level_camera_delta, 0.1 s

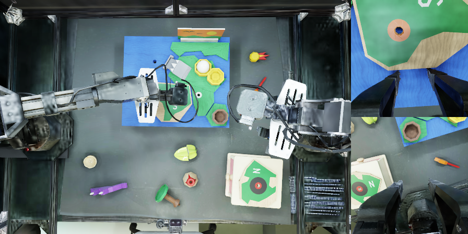R 194 571 23, -20 98 3, 27 2 96, 34. L -105 758 97, -4 100 0, -2 0 -100, 35. Camera 861, -2 100 5, 100 2 0

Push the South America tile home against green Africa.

R500500500500500500500 L506499504500500499501
